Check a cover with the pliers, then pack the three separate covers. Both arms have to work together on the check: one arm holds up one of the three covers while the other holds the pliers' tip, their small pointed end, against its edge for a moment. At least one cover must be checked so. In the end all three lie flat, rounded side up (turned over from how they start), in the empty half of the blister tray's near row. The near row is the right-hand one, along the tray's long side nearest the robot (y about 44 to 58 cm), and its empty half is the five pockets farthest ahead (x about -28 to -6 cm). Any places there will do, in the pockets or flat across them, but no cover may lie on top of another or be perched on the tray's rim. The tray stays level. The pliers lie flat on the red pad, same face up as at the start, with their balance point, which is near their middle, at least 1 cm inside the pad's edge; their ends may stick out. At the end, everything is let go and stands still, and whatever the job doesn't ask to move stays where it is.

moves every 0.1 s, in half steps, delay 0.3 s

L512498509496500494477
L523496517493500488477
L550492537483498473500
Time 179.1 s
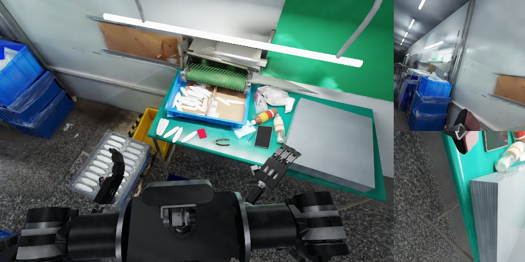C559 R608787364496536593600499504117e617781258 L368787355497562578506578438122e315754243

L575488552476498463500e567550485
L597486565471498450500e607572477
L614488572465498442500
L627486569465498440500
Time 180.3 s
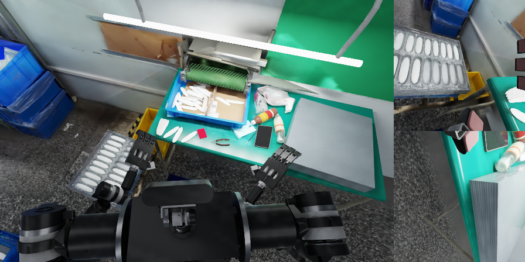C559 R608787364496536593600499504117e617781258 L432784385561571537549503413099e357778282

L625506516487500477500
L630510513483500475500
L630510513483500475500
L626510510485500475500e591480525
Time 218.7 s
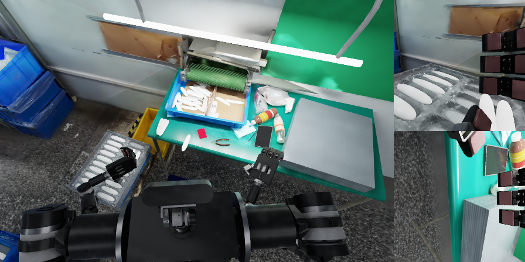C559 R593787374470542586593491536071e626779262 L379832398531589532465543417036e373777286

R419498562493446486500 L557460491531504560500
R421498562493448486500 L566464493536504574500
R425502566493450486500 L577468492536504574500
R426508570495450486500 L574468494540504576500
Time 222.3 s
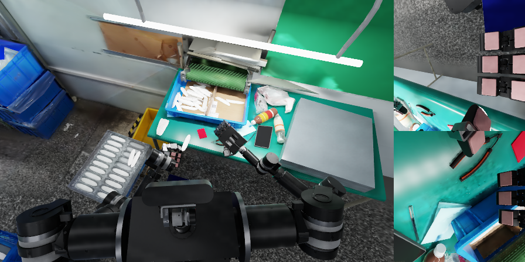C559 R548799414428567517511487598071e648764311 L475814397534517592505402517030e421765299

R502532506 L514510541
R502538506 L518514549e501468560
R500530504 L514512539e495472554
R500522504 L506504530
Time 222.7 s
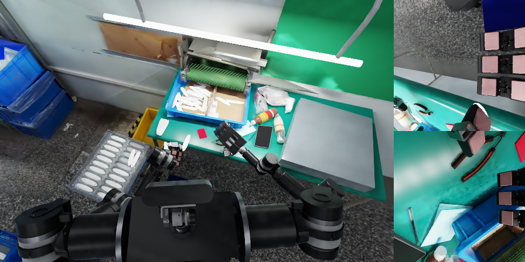C559 R548803415428567517511486598071e646767309 L477816403534517592505402517030e422763304

R500510502 L503502512500500502493
L502500504500500502493
L500500500500500500489
L500500500500500500488
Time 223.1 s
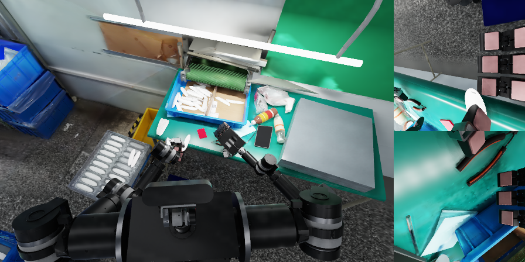C559 R548808416428567517511487599071e641770306 L480817409534517592506402517021e422758311

L500500500500500500496
L500500500500500500494
hold
hold
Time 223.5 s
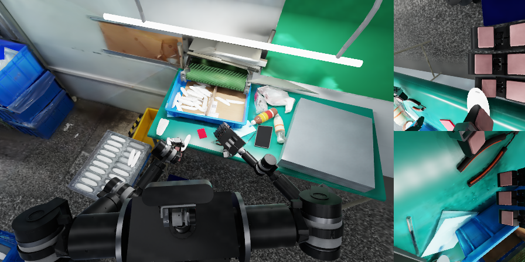C559 R548808416428567517511487599071e641771305 L480817409534518592506402517000e423758312

hold
hold
hold
hold
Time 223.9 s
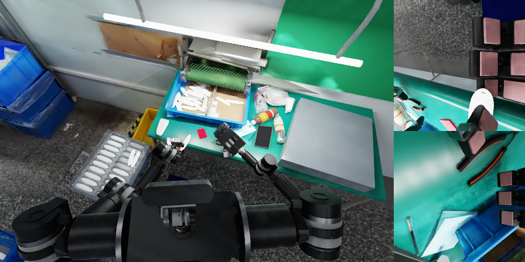C559 R548808416428567517511487599071e641771305 L480817409534517592506402517000e423758312

hold
R502502500
R502504500
R500506500
R500504500
R500504500
R500504500
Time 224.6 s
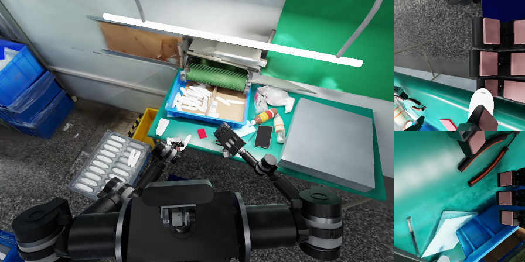C559 R548808416428567517511487599071e640771305 L480817409534517592506402517000e423758312

R500504500
R500504500
R500504500
R500504500
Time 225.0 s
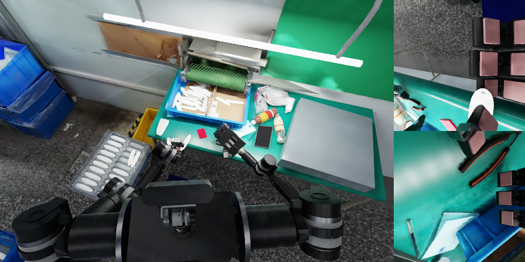C559 R548809416428567517511487599071e640772304 L480817409534517592506402517000e423757312

R500506500
R500500500
R500500500
hold
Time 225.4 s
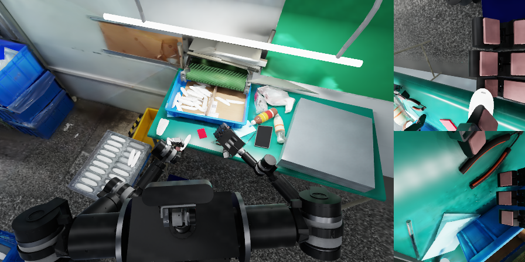C559 R548809416428567517511487599071e639772304 L480817409534517592506402517000e423757312

R502500500
R502498498
hold
R500498500500500500489
R500498500500500500489
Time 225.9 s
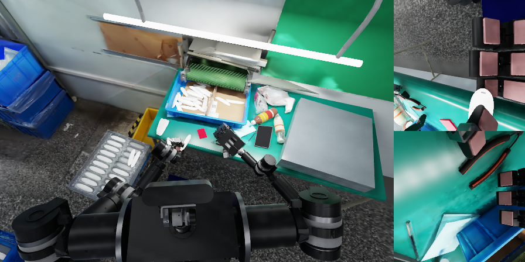C559 R548810416428567517511487599071e639772304 L480817409534517592506402516000e423757312

R500498500500500500473
R500498500500500500471
hold
hold
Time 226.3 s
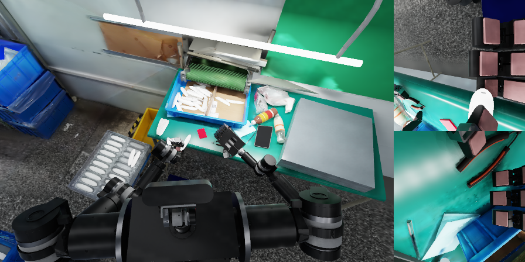C559 R548809416428567517511487599046e639772304 L480817409534517592506402516000e423757312

hold
hold
hold
hold
